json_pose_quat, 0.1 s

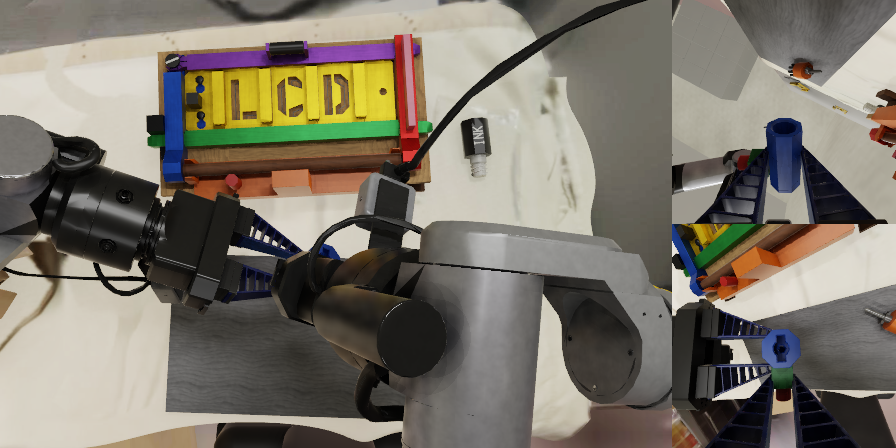R 291 8 163, 12 30 -95, -29 -90 -32, 20. L 312 22 131, -29 -91 -31, 87 -12 -47, 32. Camera 304 1 749, 10 -3 -100, 0 -100 3
{"right": {"position": [0.291, 0.008, 0.163], "rotation": [0.160, -0.974, 0.157, -0.038], "gripper": 0.020}, "left": {"position": [0.312, 0.022, 0.131], "rotation": [0.213, 0.509, 0.629, -0.547], "gripper": 0.032}}

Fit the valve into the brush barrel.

{"right": {"rotation": [0.161, -0.973, 0.159, -0.037], "gripper": 0.032}, "left": {"position": [0.311, 0.022, 0.131], "rotation": [0.213, 0.509, 0.629, -0.548], "gripper": 0.000}}
